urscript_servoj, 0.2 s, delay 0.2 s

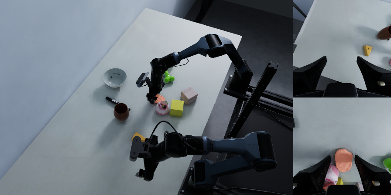R joints 37 130 -99 2 62 34, 357 -22 21, 2 3 -100, 6 -100 -3, 70. L joints 20 56 -41 -3 53 4, 217 378 178, 45 15 -88, 31 -95 0, 92. Camera 37 678 1064, 27 -52 -81, -89 -46 0
servoj([0.6480, 2.2769, -1.7263, 0.0263, 1.0846, 0.5994]) # right
rq_move(76) # right
servoj([0.3464, 0.9716, -0.7119, -0.0545, 0.9215, 0.0775]) # left
rq_move(20) # left

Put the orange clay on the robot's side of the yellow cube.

servoj([0.6481, 2.2892, -1.7286, 0.0164, 1.0991, 0.6039]) # right
rq_move(113) # right
rq_move(22) # left
